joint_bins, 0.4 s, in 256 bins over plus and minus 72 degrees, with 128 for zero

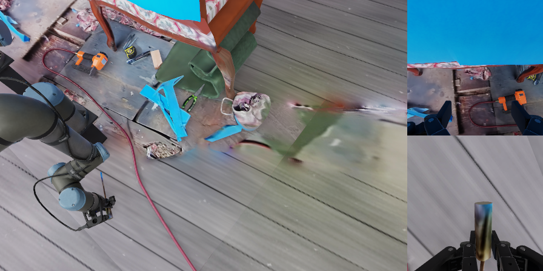R joints -194 -131 -140 0 91 17, -217 -631 63, 0 0 -100, -85 52 0, 25. L joints -46 -53 -111 -87 72 42, 367 357 648, 47 -1 -89, -2 -100 0, 88. Camera -56 -1095 1188, 31 24 -92, 56 -83 -3

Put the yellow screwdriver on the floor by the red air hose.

128 118 131 135 128 128 13 128 128 128 128 128 128 255
